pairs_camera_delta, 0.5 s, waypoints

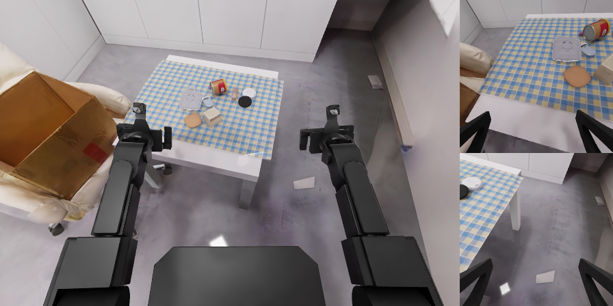R 285 -70 650, 7 -45 89, 99 -7 -12, 99. L -247 -76 641, -8 -47 88, 99 6 12, 99. Base. Camera 647, 0 -50 -87

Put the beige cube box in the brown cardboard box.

R: position x=-1 y=-1 z=-1 rotation rx=-0.1 ry=+0.0 rz=+0.0 | L: position x=+0 y=+0 z=+0 rotation rx=-0.6 ry=+0.2 rz=-0.2 | base forward=+20 left=+15 turn_left=-1.7
